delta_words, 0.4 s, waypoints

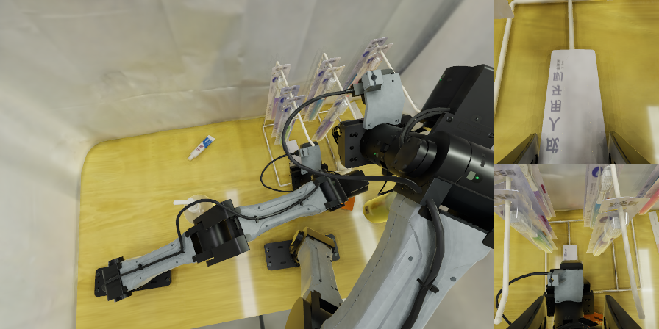R 179 391 196, -13 77 62, 98 1 20, 38. L 153 686 231, -17 68 72, 97 -1 23, 45. Camera 723, -1 95 32, 100 1 0

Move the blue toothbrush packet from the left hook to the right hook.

R right 0 close 1 L right 1 down 2 near 1 tipaway 0 close 9
